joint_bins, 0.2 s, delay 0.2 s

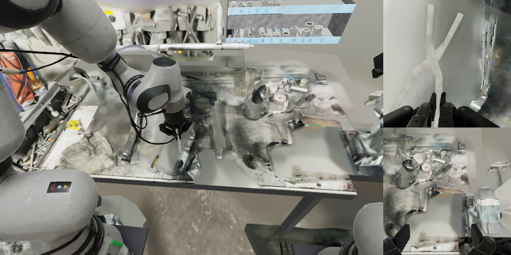R joints -2 -64 -8 -164 -6 128 -7, 350 -389 390, 49 -2 -87, 1 -100 2, 89. L joints 11 23 -27 -141 29 159 -62, 436 165 15, 0 0 -100, 35 -94 0, 10. Camera -100 1 699, 65 12 -75, 11 -99 -7

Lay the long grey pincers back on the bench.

128 128 128 128 128 128 128 255 129 127 127 128 127 127 129 102
